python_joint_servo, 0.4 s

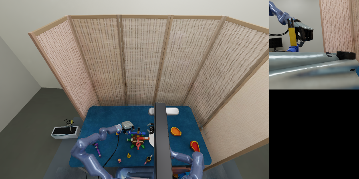R joints 36 -98 29 -85 -46 44 24, 491 -36 190, 8 96 28, 99 -5 -10, 40, tips -35 80 131, -33 140 133, -28 83 92, -42 84 79, -72 97 93. L joints -57 -60 -23 -87 -38 -20 -245, 421 149 219, -41 -21 -89, 65 -75 -12, 37, tips 18 79 125, 15 137 127, 15 85 84, 29 85 71, 58 99 87. Camera -56 73 1302, 70 4 -72, 5 -100 0
right.servo_j([0.637, -1.718, 0.511, -1.478, -0.795, 0.769, 0.427])
right.gripper.move(0.040)
right.move_thumb(-0.035, 0.080, 0.131)
right.move_index(-0.033, 0.140, 0.133)
right.move_middle(-0.028, 0.083, 0.092)
right.move_ring(-0.042, 0.084, 0.079)
right.move_little(-0.072, 0.097, 0.093)
left.servo_j([-1.002, -1.041, -0.407, -1.510, -0.662, -0.354, -4.271])
left.gripper.move(0.037)
left.move_thumb(0.018, 0.079, 0.125)
left.move_index(0.015, 0.137, 0.127)
left.move_middle(0.015, 0.085, 0.084)
left.move_ring(0.029, 0.085, 0.071)
left.move_little(0.058, 0.099, 0.087)

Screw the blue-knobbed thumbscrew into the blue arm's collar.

right.servo_j([0.513, -1.937, 0.440, -1.196, -1.416, 0.912, 0.852])
right.gripper.move(0.046)
right.move_thumb(-0.035, 0.081, 0.131)
left.gripper.move(0.000)
left.move_thumb(0.018, 0.078, 0.125)
